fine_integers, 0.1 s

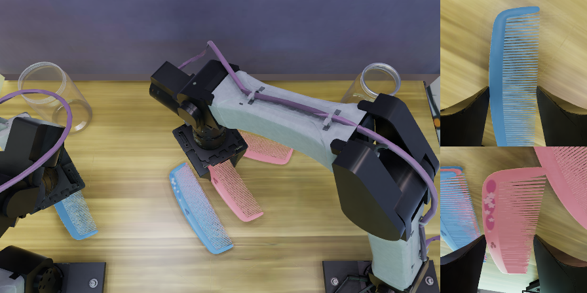R 214 -9 52, 0 1 -100, 51 -86 0, 53. L 175 296 57, 43 25 -87, 49 -87 0, 53. Camera 2 -1 717, 36 -1 -93, -1 -100 1
21379,-909,5171,-30229,-8372,-67,5339,17525,29561,5716,-28148,-7386,-7518,5348

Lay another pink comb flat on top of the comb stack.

20773,-907,4834,-30220,-8150,122,4308,17505,29549,5712,-28150,-7381,-7512,4285
